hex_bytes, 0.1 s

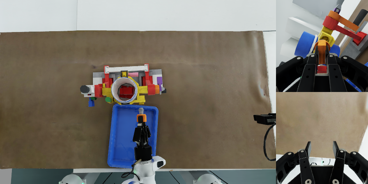R 457 552 -27, 0 100 0, 100 0 9, 54. L 13 654 -41, -5 1 100, 43 90 2, 14. Camera 858, 0 99 12, 100 0 0

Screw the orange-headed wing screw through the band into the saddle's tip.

80080080080080080062C7FC801806800800800FFF
